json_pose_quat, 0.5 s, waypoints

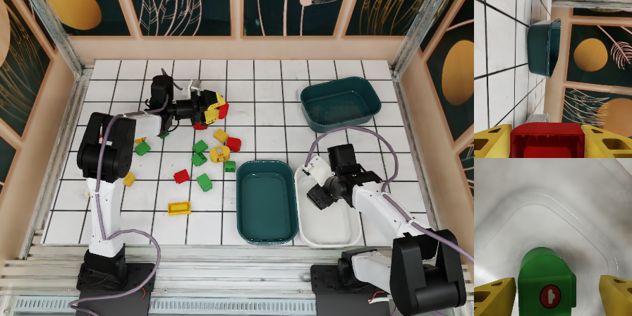R 243 -255 47, 38 10 -92, 65 -73 19, 59. L 477 45 116, 21 -96 -18, 6 -17 98, 47. Camera -163 -23 964, 48 2 -88, 1 -100 -1
{"right": {"position": [0.243, -0.255, 0.047], "rotation": [0.026, 0.909, 0.366, 0.198], "gripper": 0.059}, "left": {"position": [0.477, 0.045, 0.116], "rotation": [0.636, 0.764, 0.090, 0.060], "gripper": 0.047}}

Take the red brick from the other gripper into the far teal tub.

{"right": {"position": [0.265, -0.226, 0.114], "rotation": [-0.097, 0.866, 0.403, 0.280]}, "left": {"rotation": [0.636, 0.764, 0.090, 0.061], "gripper": 0.003}}
